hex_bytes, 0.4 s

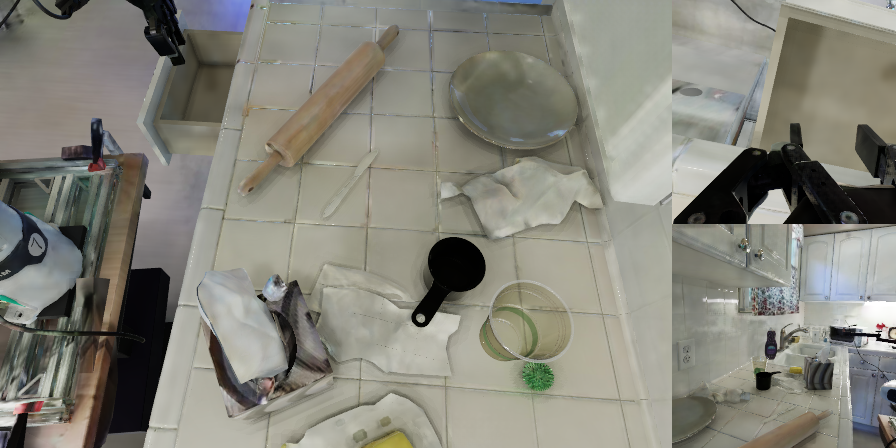R -281 543 618, 8 100 1, -15 0 99, 46. Camera 595, 0 89 45, 100 0 0

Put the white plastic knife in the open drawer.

6526577827EF8576BC7B7
